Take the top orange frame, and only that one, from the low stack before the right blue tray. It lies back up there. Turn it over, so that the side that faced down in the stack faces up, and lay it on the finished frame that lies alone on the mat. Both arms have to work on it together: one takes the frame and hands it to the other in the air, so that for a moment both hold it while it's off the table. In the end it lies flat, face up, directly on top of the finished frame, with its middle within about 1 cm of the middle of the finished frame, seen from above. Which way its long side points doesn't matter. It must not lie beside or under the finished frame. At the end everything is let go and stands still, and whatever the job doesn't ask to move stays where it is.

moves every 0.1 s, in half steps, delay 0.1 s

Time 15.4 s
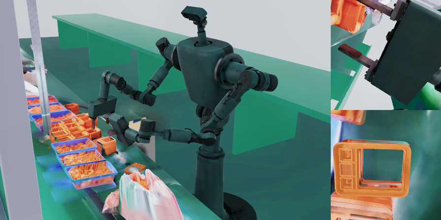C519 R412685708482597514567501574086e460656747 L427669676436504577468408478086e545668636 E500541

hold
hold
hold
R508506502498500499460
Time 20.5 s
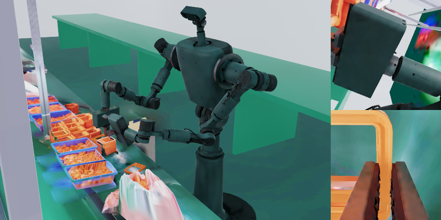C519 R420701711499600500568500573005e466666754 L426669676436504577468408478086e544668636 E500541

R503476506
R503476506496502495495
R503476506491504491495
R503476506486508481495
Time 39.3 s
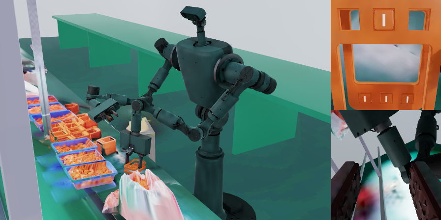C519 R434664686555501417577462551027e466670758 L459706637492599491417498556065e531658620 E500541

L500504500
L500506500
L500506500
L500506500
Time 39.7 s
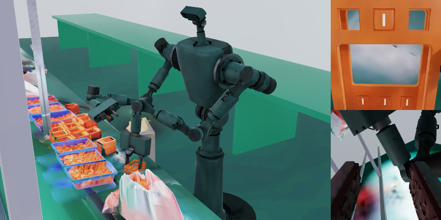C519 R434664686555501417577462551027e466670758 L459707638492599491417498556065e531658621 E500541

L500508500
L500508500
L502506501
L502506501
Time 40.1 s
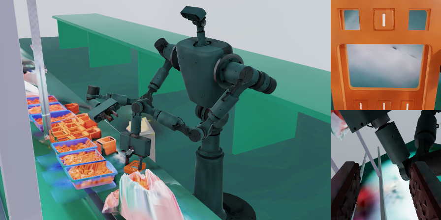C519 R434664686555501417577462551027e466670758 L459709638492599492417498555065e531659621 E500541

L500506500
hold
hold
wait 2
L500500500502502501522
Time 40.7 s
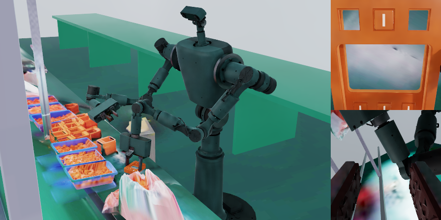C519 R434664686555501417577462551027e466670758 L459709638492599491417498556065e531659621 E500541

L500500500502502501522
L503498499500500500511
L500494500
L500488500
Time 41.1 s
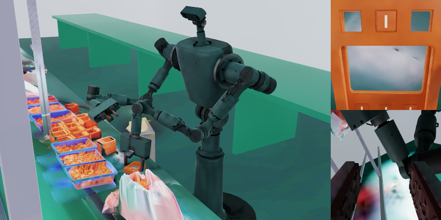C519 R434664686555501417577462551027e466670758 L459709637492599492417498556086e531659620 E500541

L500482500
L500478500
L500476500
L499474502
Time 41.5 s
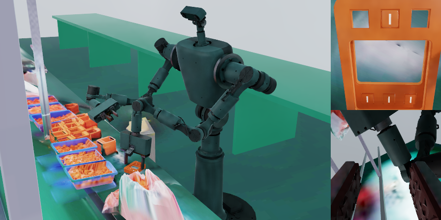C519 R434664686555501417577462551027e466670758 L460706637492599491417499556086e531658620 E500541

L499472502
L498472499
L500474500
L500474500
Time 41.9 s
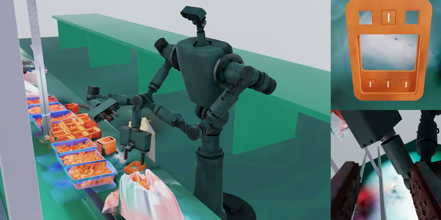C519 R434664686555501417577462551027e466670758 L460700637492599491417499556086e529657621 E500541

L500474500
L500474500
L499472502
L497484501
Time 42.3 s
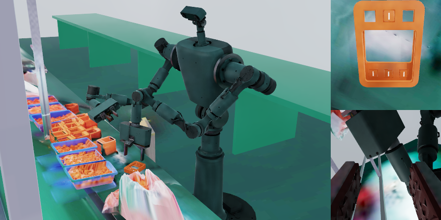C519 R434664686555501417577462551027e466670758 L460695637492599491417499556086e528655621 E500541

L498496499
hold
hold
hold
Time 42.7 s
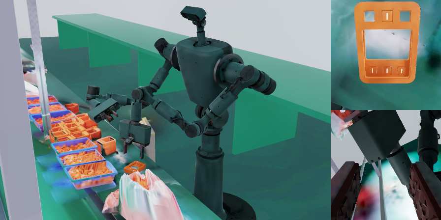C519 R434664686555501417577462551027e466670758 L459693637492599491417498556086e527654621 E500541

hold
hold
hold
hold
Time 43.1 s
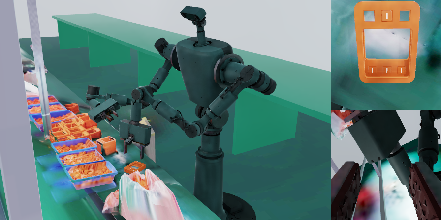C519 R434664686555501417577462551027e466670758 L459693637492599492417498556086e527654621 E500541

hold
hold
hold
hold
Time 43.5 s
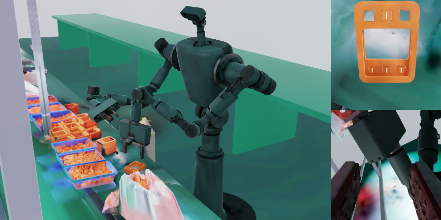C519 R434664686555501417577462551027e466670758 L459693637492599492417498556086e527654621 E500541

hold
hold
hold
hold
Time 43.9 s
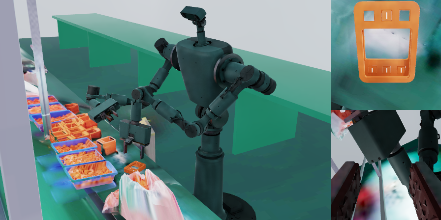C519 R434664686555501417577462551027e466670758 L459693637492599492417498556086e527654621 E500541

done
